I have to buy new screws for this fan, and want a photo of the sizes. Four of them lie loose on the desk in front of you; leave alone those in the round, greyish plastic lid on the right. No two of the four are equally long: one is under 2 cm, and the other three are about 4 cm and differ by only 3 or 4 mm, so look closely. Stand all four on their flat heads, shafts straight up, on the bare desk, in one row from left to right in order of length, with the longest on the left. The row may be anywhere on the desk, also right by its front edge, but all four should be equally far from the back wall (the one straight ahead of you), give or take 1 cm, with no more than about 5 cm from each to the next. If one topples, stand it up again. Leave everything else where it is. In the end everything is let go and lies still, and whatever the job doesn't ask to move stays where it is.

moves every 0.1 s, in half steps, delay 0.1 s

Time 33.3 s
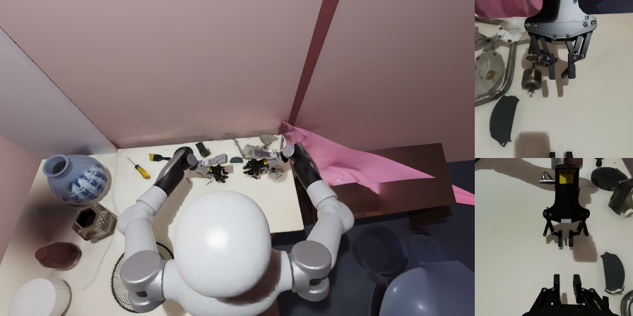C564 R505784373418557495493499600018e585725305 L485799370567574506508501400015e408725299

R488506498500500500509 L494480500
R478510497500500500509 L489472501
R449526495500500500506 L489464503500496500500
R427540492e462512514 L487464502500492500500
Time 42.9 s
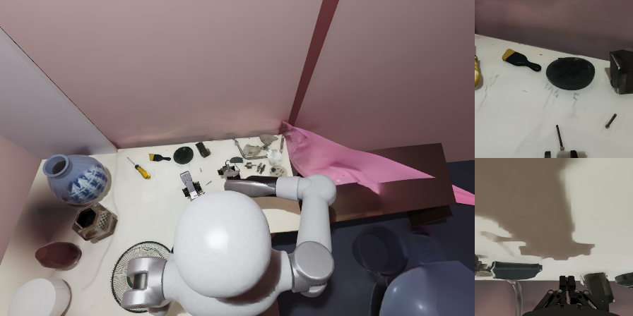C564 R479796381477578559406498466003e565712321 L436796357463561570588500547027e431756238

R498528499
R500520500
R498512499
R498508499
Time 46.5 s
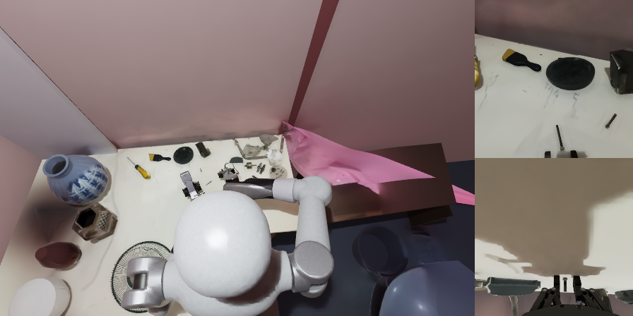C564 R479800379478578558406499465018e563714321 L436796357463561570588500547027e431756238

R502460494501502502500
R501456496501504504500
R498460493496508520500
R494468492494514532500
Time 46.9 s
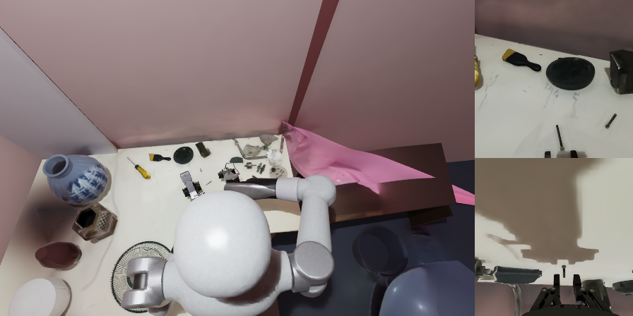C564 R479793377474578557406493468018e568713320 L436796357463561570588500547027e431756238

R495484484485522543509
R489494474477526554509
R494496473470528558506
R495500469463528558500
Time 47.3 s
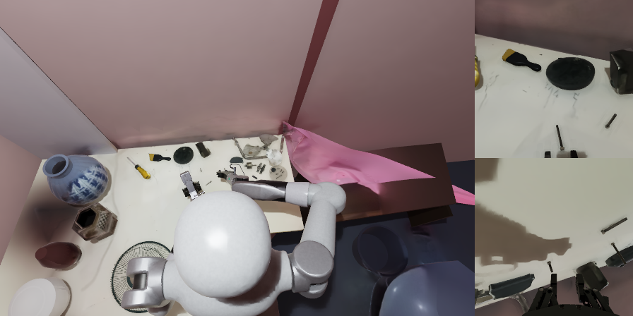C564 R476791371455574551412455488026e577717315 L436796357463561570588500547027e431756238

R496498474458528554500
R494500473453526550500
R493500475448526547500
R495504475443524543500
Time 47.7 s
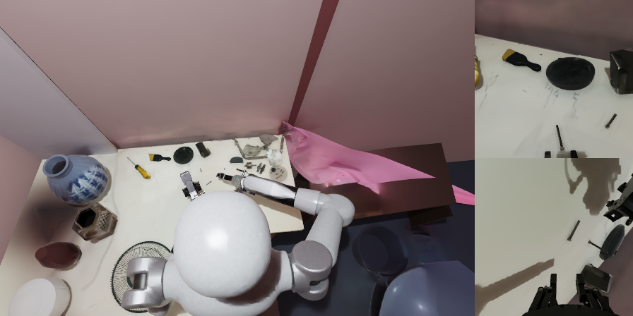C564 R473791365436568536436427525026e584723308 L436796357463561570588500547027e431756238

R495506475438522537500
R494508477436522532500
R491510476431520527500
R489510476430518522500
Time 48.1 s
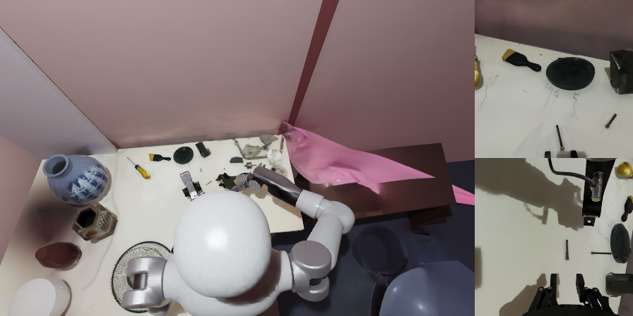C564 R472793358424563514461438568026e583728304 L436796357463561570588500547027e431756238

R488508478428516516500
R489510476424514508500
R487506481434512503500
R488504486444510499500e453516509
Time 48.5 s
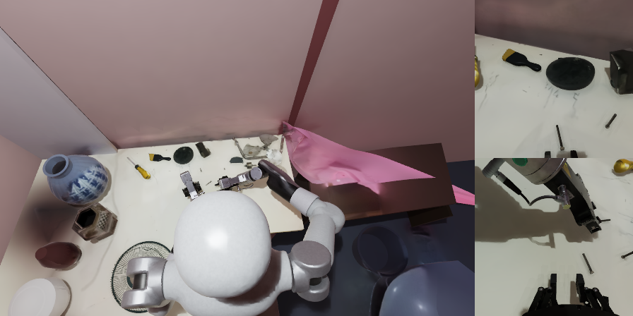C564 R470796351420559489473481594026e576732305 L436796357463561570588500547027e431756238

R492498493465506498500
R492496498482504499500
R498496501492502500500
R498494506
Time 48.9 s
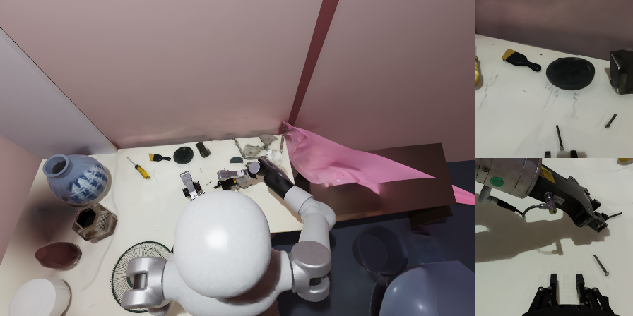C564 R469797350420557481476499597026e571733306 L436796357463561570588500547027e431756238

R498494506
R499494504
R499492504
R499492504
R498494506
R500494506
R501494504
R499492504
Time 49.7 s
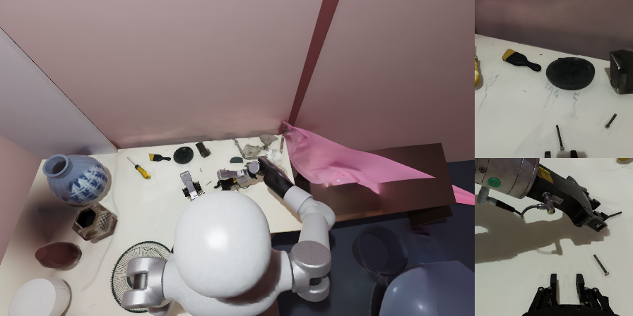C564 R469797350420557481476500597026e571733306 L436796357463561570588500547027e431756239

R499492504
R501494504
R500494506
R500494506 L499500504
R501494504 L496502507
R499492504 L490502520
R499492504 L484504531
R501494504 L481504536e479500535
R500494506 L481508536e475498534
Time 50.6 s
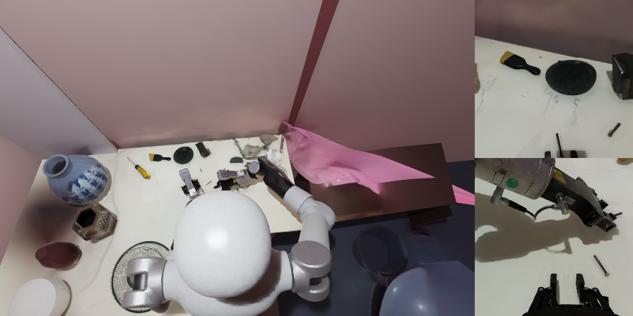C564 R468796350420557481476500597026e571733306 L434797362463562569588500547027e430756242

R500494506 L484508526502500501494
R501494504 L493510517500502500494
R499492504 L496512507500500500490
R499492504 L497510503500500500493
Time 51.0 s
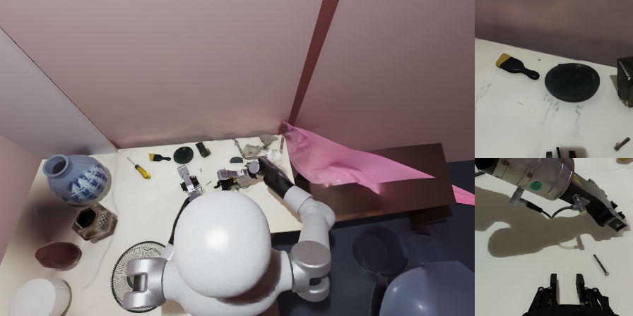C564 R469797350420557481476500597026e571733306 L432799366463561570588500547020e427756246

R501494504 L500508500
R501494504 L502508499
R501494504 L501508498498500499494e488498505
R501494504 L501506496498500499494e488498505
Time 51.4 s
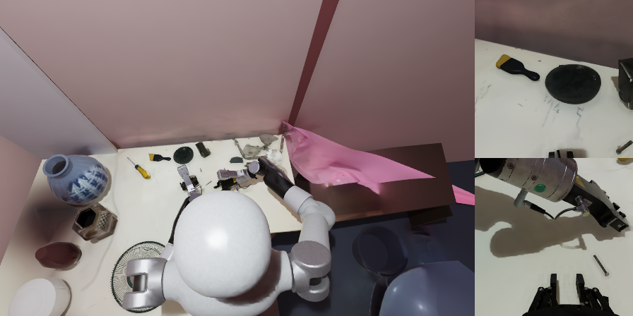C564 R469796350420557481476500597026e571733306 L431799366463561570588500547015e427756247

R501494504 L503506497500502500492
R499494504 L505506497500502500493
R499496504 L501506496498500499495
R499496504 L501504498
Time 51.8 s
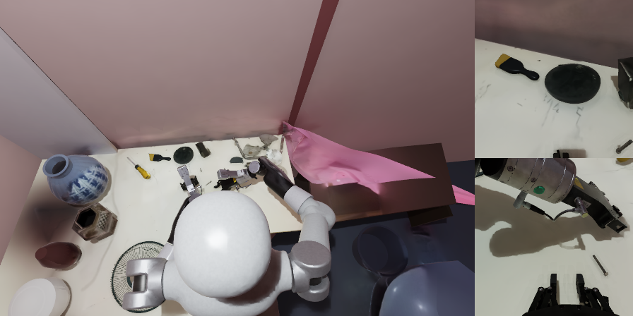C564 R469796350420557481476499597026e571733306 L432800366463561570588500547005e425756247

R499496502 L501504498
L501504496
L501502496498500499504
L501498498
L501490498
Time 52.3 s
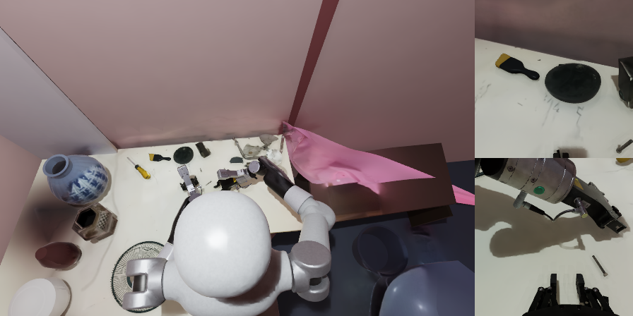C564 R468796350420557481476499597026e571733306 L432800366463561570588500547005e425756247

L501484498
L502486501
L502492499
L502496499
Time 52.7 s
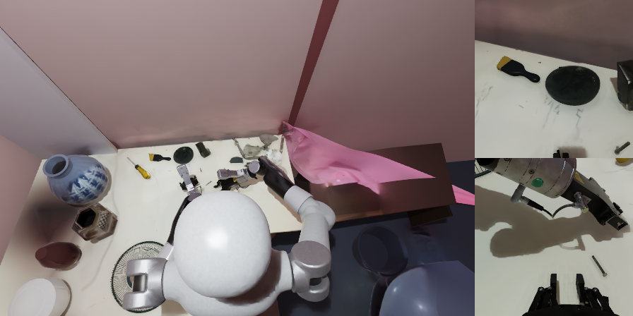C564 R468796350420557481476499597026e571733306 L432797366463561570588500547005e425756247

hold
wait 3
L501500498
L503498497500510500500
L508498494500518500500
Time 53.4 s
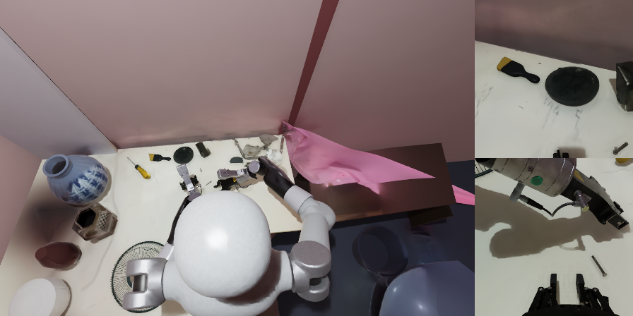C564 R468796350420557481476499597026e571733306 L433796366465562571590499544005e423755246

L510502488499534502500
L517502484499548502500
L515502478501558504500
L520502477501564502500
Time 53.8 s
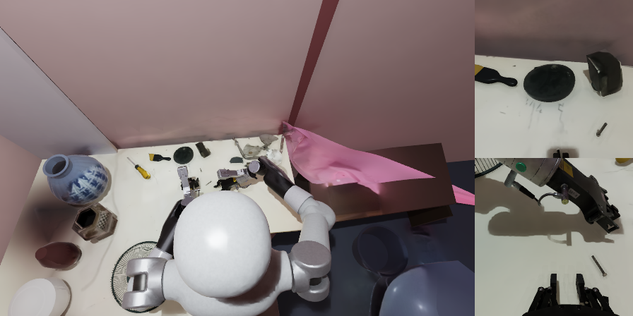C564 R468796350420557481476499597026e571733306 L438796364490561579599499513005e409750243

L516504474499564504500
L513502477499564504500
L515500479501566504500
L510500482503564505500
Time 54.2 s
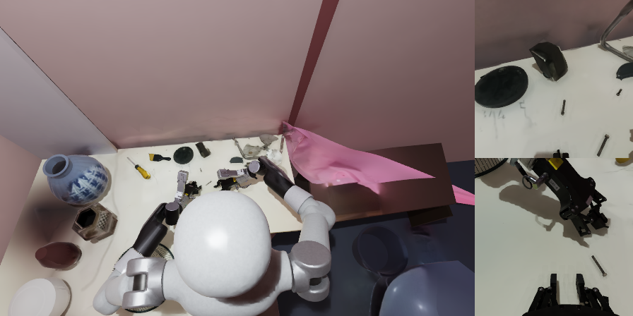C564 R468796350420557481476499597026e571733306 L444796358529561574594498465005e389738243

L512502481501564504500
L512500483501562504500
L512498487501562502500
L513500485501564502500
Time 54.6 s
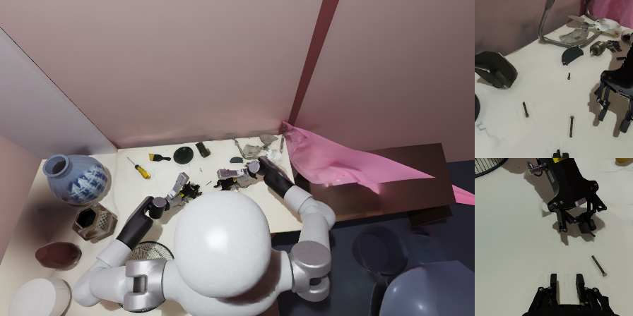C564 R468796350420557481476499597026e571733306 L449797353560561552567499426005e380729251

L514498488501564502500
L516498490501562502500
L517496493502556501500
L517498493502550501500
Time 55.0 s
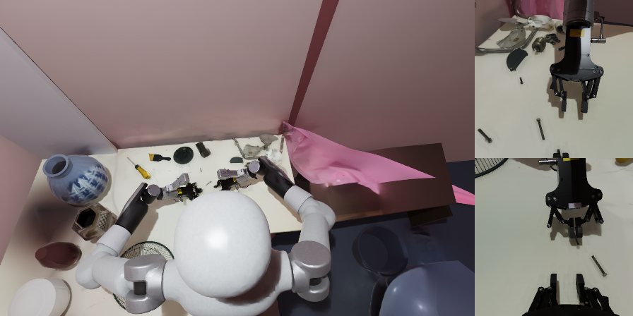C564 R468796350420557481476499597026e571733306 L453797348577561520526499404005e382728263

L511504497502536501500
L508508502502522501500
L504512501500510500500
L501510502
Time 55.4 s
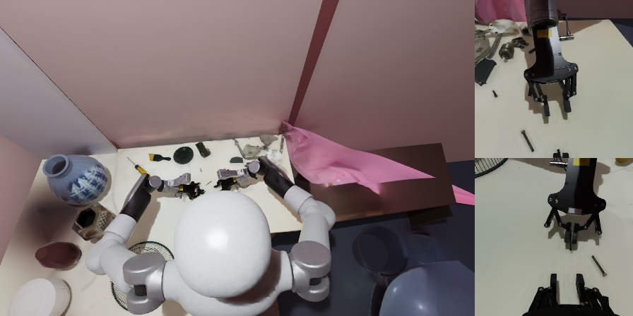C564 R468796350420557481476499597026e571733306 L455798347579561506508500400005e385729271

L498506499
L498502499
L500502500501500502514
L500502500501500502512
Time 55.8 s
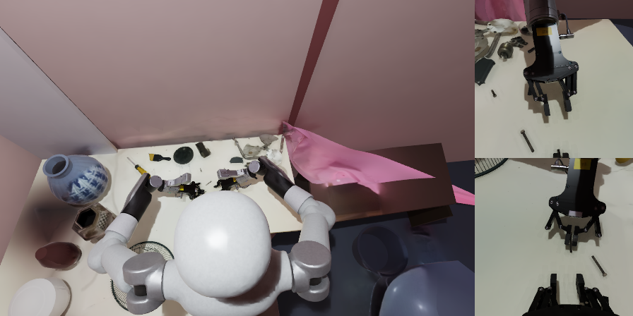C564 R468796350420557481476499597026e571733306 L455799347579561507508500400007e386729272

L498502499500500500508
L496502499
L497502497
L497502497
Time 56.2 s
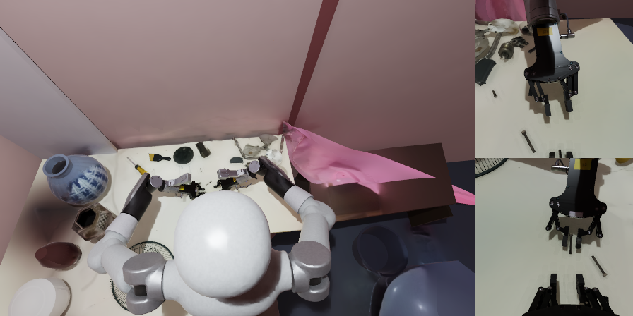C564 R468796350420557481476499597026e571733306 L455799347579561507508500400015e386729272

L497502497
L497502497
L497502497
L497502497
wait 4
L500496500
L498492499
R500496500 L494484500
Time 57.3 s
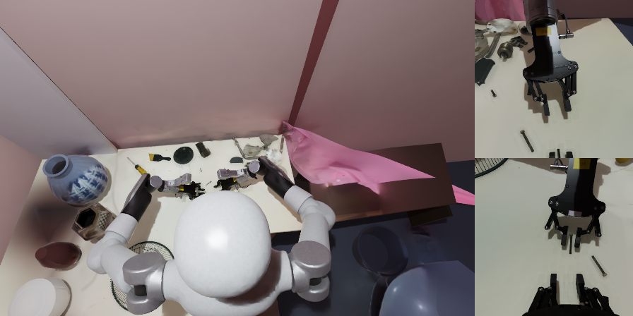C564 R468796350420557481476499597026e571733306 L455798347579561506508500400015e385728271

R500492500 L491474501
R487482500 L491464501
R475474499 L491456501e476470497
R455480497 L477454493502484499500e459462464
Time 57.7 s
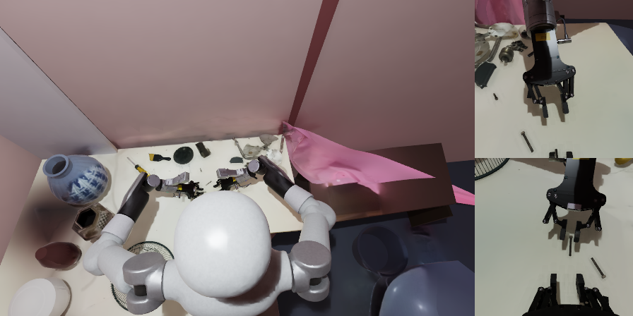C564 R467793350420557481476500597026e570733307 L454792346579560506508499400015e381725267

R443492495 L461458484502468499500
R460512494 L443474461499454496513
R480524496 L431484454500444492513
R494524498 L430500447500448494509
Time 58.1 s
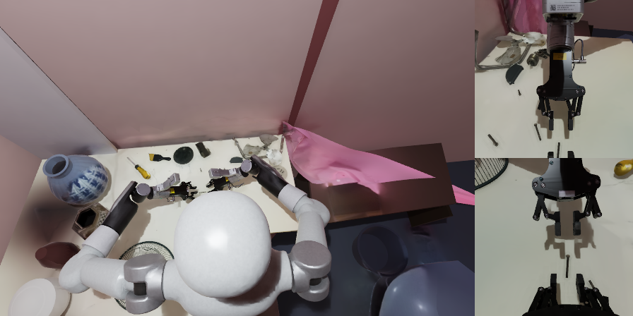C564 R459793350420557481476499597026e566733308 L444784343576556534541501409025e372714254

R497518495 L441508448499454498500
R499510498 L463510464498470499500
R499506498 L482508476498486499500
R499504498 L494502492
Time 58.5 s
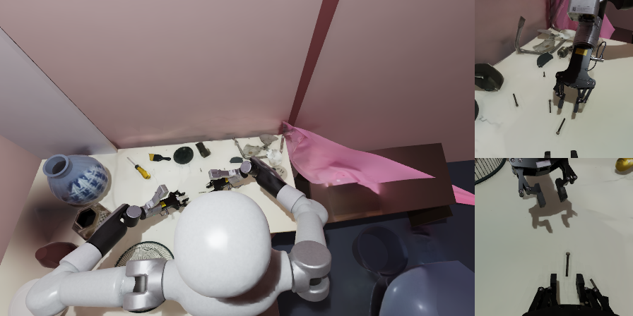C564 R459795350420557481476499597026e564734308 L436784336567554551561500421027e367703244

R499504498 L497502497
R499504498
hold
hold
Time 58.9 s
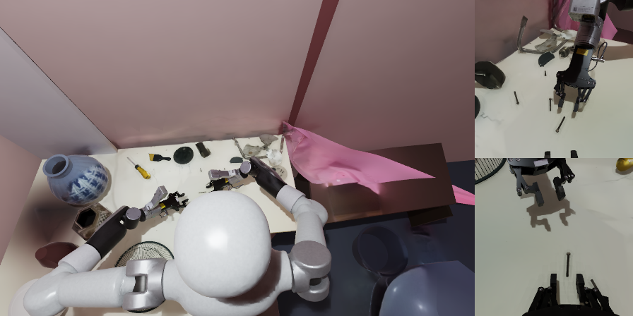C564 R459796349420557481476499597026e564734308 L435785336567554551561500421027e367702243

hold
R494502500
R490502499502504501500
R476506497502508501500
R466512494500510500500
R466512494498510499494
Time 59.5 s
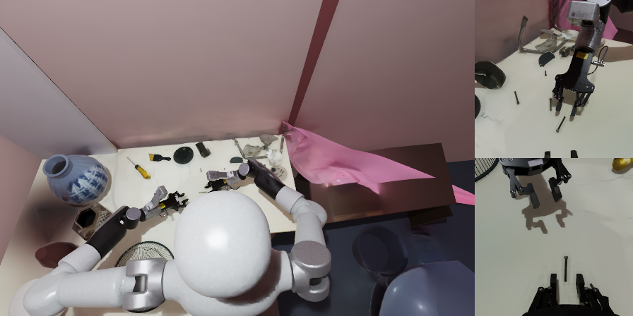C564 R455797350419557486481498598026e563735307 L435785336567554551561500421027e367702243

R473514494498508501494
R486512498499504502490
R494512498500500500493
R500508500
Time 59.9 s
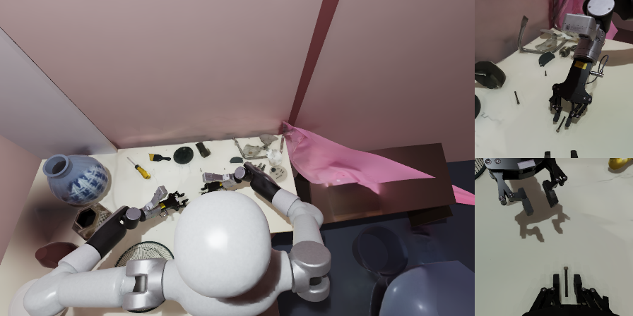C564 R451800349418556488485498599016e561737306 L435785336567554551561500421027e367702243

R501506498
R502506499501500498494
R502506499501500498494
R503506497498500499492
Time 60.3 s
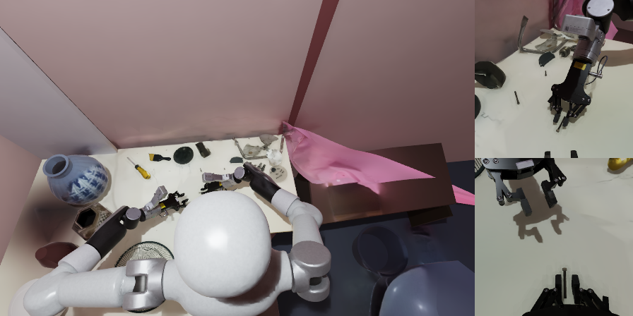C564 R451800349418557489485498599011e560737306 L435785336567554551561500421027e367702243

R503504497498500499493
R503504497499500498495
R502504499
R504504499
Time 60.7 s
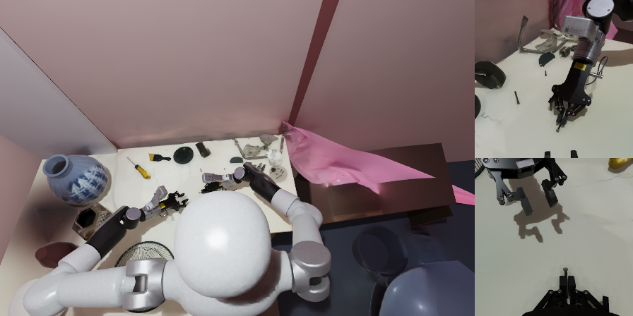C564 R451800349418557488485499599003e560737306 L435785336567554551561500421027e367702243

R504504501
R504496501500500500504
R504490501
R502474501
R502460501
R501464502
